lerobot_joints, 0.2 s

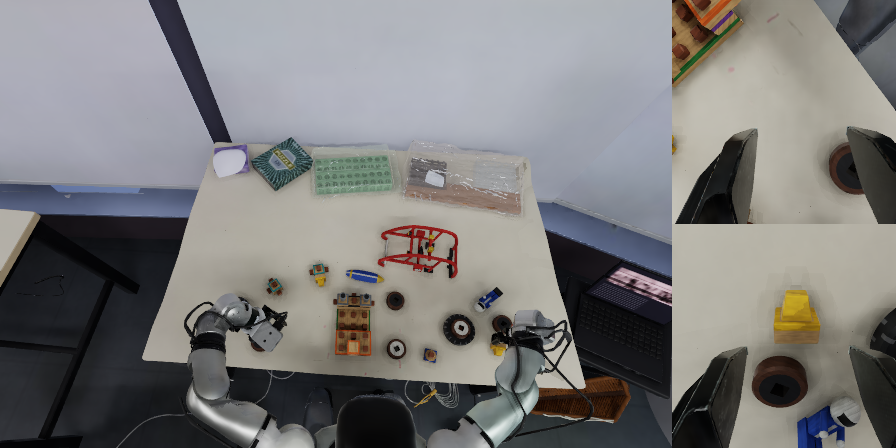R joints -83 -67 97 61 -112 -72 -50, 251 -375 64, -1 1 -100, 19 98 1, 58. L joints -103 83 -122 27 -45 -57 -76, 243 219 119, -11 -47 -88, -80 57 -20, 50. Camera 71 60 1021, 48 2 -88, 4 -100 0
{"right_j1.pos": -82.6, "right_j2.pos": -67.1, "right_j3.pos": 96.9, "right_j4.pos": 60.5, "right_j5.pos": -111.6, "right_j6.pos": -71.7, "right_j7.pos": -49.7, "right_grip.pos": 72, "left_j1.pos": -102.9, "left_j2.pos": 83.3, "left_j3.pos": -121.7, "left_j4.pos": 27.5, "left_j5.pos": -45.0, "left_j6.pos": -56.7, "left_j7.pos": -76.1, "left_grip.pos": 62}

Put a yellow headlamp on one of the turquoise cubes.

{"right_j1.pos": -79.4, "right_j2.pos": -63.4, "right_j3.pos": 96.8, "right_j4.pos": 66.0, "right_j5.pos": -111.0, "right_j6.pos": -69.2, "right_j7.pos": -51.0, "right_grip.pos": 72, "left_j1.pos": -102.9, "left_j2.pos": 83.3, "left_j3.pos": -121.7, "left_j4.pos": 27.5, "left_j5.pos": -45.0, "left_j6.pos": -56.7, "left_j7.pos": -76.1, "left_grip.pos": 62}
